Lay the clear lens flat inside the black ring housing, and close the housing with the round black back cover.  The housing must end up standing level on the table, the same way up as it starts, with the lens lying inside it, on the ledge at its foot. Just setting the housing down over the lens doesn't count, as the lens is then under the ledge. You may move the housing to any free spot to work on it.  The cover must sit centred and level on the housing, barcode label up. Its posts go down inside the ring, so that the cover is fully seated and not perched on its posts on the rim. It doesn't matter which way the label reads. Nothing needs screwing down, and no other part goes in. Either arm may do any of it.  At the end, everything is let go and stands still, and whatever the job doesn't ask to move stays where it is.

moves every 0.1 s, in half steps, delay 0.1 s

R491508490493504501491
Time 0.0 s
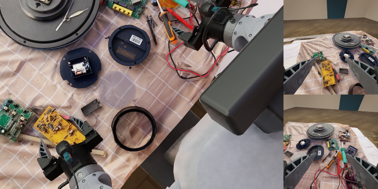C579 R521737346435560547558499582080e618644326 L449733275447556563577500564083e498647174

R481516479484508504491
R459534461470518509485
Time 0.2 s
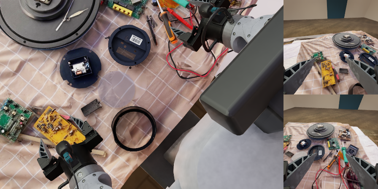C579 R519738345436562545560503580074e617646325 L449733275447556563577500564083e498647174

R444548445457526512490
R431552433448530515485
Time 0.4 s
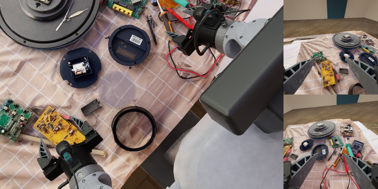C579 R513745337438567540568522570062e614652319 L449733275447556563577500564083e498647174

R427556432446532515489
R424554434446532515485
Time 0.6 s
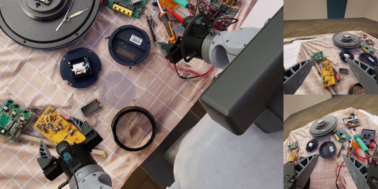C579 R508749332438571534573535559055e610656315 L449733275447556563577500564083e498647174

R425554433446534515490
R426554434447534516485
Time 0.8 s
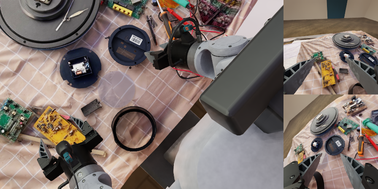C579 R499757323438574525577552536043e602663308 L449733275447556563577500564083e498647174

R425556433446532515489
R429554437447530513490
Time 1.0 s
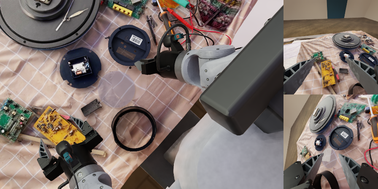C579 R492763316437576517577561516035e595667303 L449733275447556563577500564083e498647174

R430550442453530513494
R450538457467522508500
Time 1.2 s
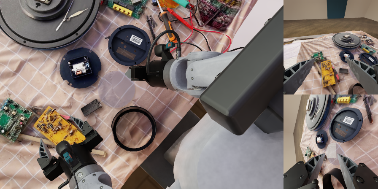C579 R487767311435575512576565501031e590669300 L449733275447556563577500564083e498647174

R465524470478514506500
R482510486489506502500
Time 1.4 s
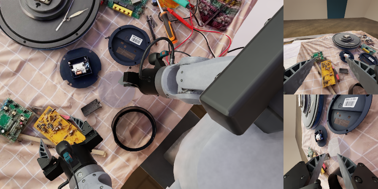C579 R483769308434574509574567492031e586670297 L449733275447556563577500564083e498647174

R494504497
hold
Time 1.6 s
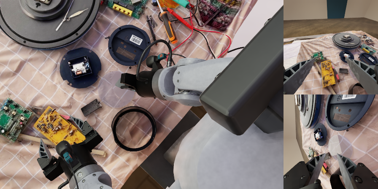C579 R483770307434575508574566491031e584670297 L449733275447556563577500564083e498647174

hold
hold
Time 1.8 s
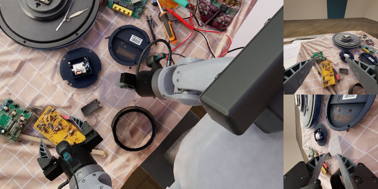C579 R482770307434575508574566490031e584671297 L449733275447556563577500564083e498647174

hold
R487508501
R473518500
R452528501
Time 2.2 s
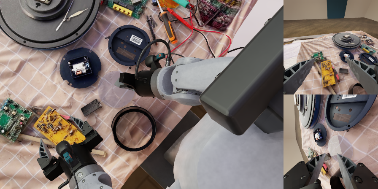C579 R481772308434575509574566490031e580671297 L449733275447556563577500564083e498647174

R438536497
R446532498
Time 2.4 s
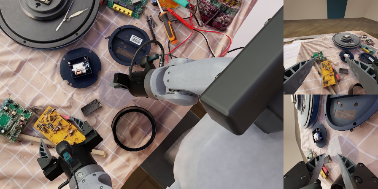C579 R476776308434575509574566490031e574672297 L449733275447556563577500564083e498647174

R462526497
R483518499
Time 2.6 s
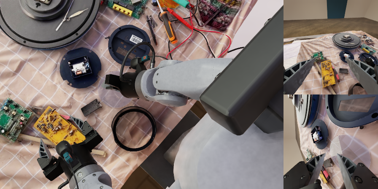C579 R472779307434575508574566490031e567673298 L449733275447556563577500564083e498647174

R493510498
R503506500
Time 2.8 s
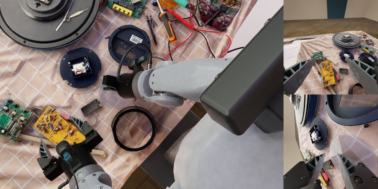C579 R471780307434575508574567490031e565673298 L449733275447556563577500564083e498647174

R511504501
R530504500
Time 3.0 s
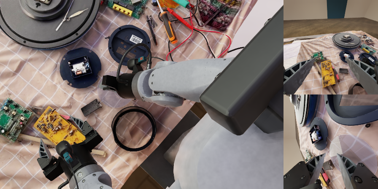C579 R471780308434574508574567490030e565673298 L449733275447556563577500564083e498647174

R544504501
R554506502
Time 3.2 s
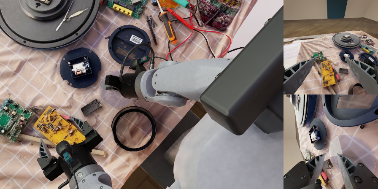C579 R474780307434574508574567490030e568673298 L449733275447556563577500564083e498647174

R555506504
R558504504
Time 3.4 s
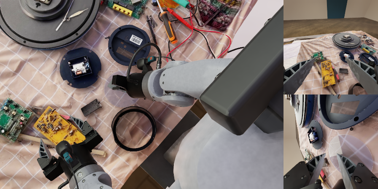C579 R479780308433574508573567490030e573673298 L449733275447556563577500564083e498647174

R559504503
R558504504
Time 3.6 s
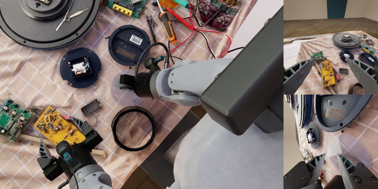C579 R484780308433574508574567490030e577672298 L449733275447556563577500564083e498647174

R557504503
R558504501
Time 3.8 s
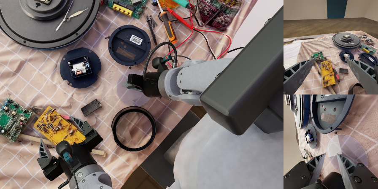C579 R489780309433574508574567490030e581671298 L449733275447556563577500564083e498647174

R558504498
R557504494
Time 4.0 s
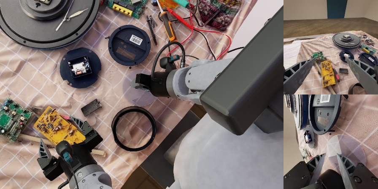C579 R494780309433574508573567490030e585670298 L449733275447556563577500564083e498647174

R554504491
R554504488
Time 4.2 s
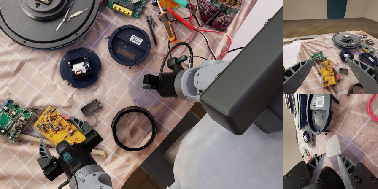C579 R500780307433574508573567490029e589669297 L449733275447556563577500564083e498647174

R554504485
R546504485
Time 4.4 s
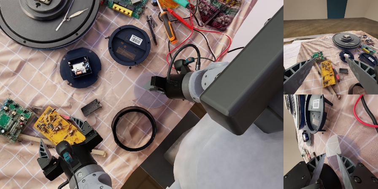C579 R504780306433574508573567490029e591668297 L449733275447556563577500564083e498647174

R536504489
R522504494
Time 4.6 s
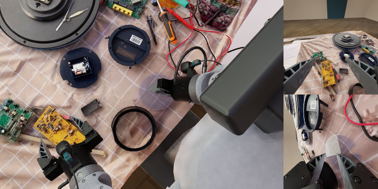C579 R506780305433574508573567490029e593668296 L449733275447556563577500564083e498647174

R513504499
R508502500
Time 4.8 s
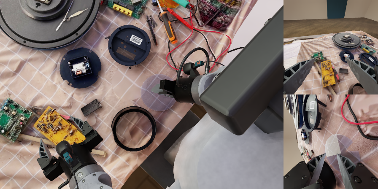C579 R507780305433574508573567490029e593667296 L449733275447556563577500564083e498647174

R508502500
R507502502
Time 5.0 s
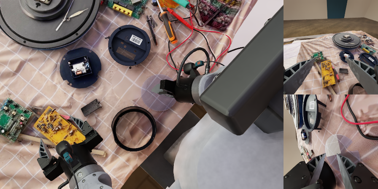C579 R507780305433574508574567490029e594667296 L449733275447556563577500564083e498647174

R506502500
R506502500
R506502500
R504502502
R504502502
R503502500
R503502500
R503502500
R503502500
R503502500
R503502500
hold
R509502498
R513502494
R525502486
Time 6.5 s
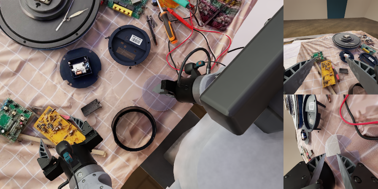C579 R508780305434574509574567490029e594667296 L449733275447556563577500564083e498647174

R533502480
R541502476
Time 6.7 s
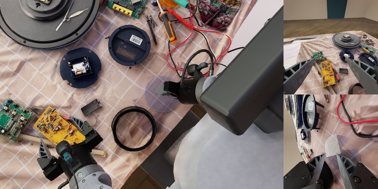C579 R511780303434574509574567490029e596666295 L449733275447556563577500564083e498647174

R542502475
R542502475
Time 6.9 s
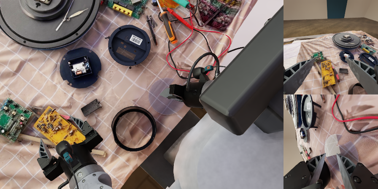C579 R515780301434574509574567490029e598665294 L449733275447556563577500564083e498647174

R542502475
R535502479
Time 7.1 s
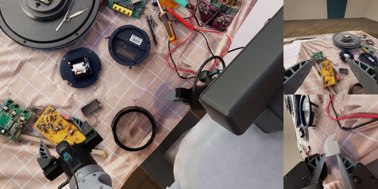C579 R519780299434574509574567490029e600664293 L449733275447556563577500564083e498647174

R528502483
R519500488
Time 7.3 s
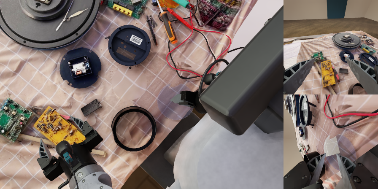C579 R522780298434574509574567490029e601663293 L449733275447556563577500564083e498647174

R513500491
R506490495
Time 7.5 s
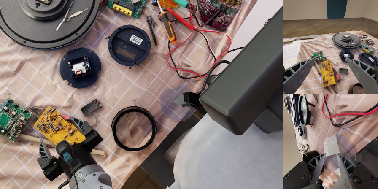C579 R523780297434575509574567490029e602663292 L449733275447556563577500564083e498647174

R503482497
R513484494501504507500
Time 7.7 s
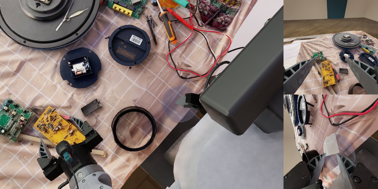C579 R524778296434574509574567490029e603662292 L449733275447556563577500564083e498647174

R526492490504508513500
R556500478503514519500
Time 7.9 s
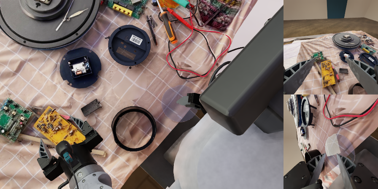C579 R527778296432572511571569490029e604661291 L449733275447556563577500564083e498647174

R566500475503518524500
R559500479502518520500
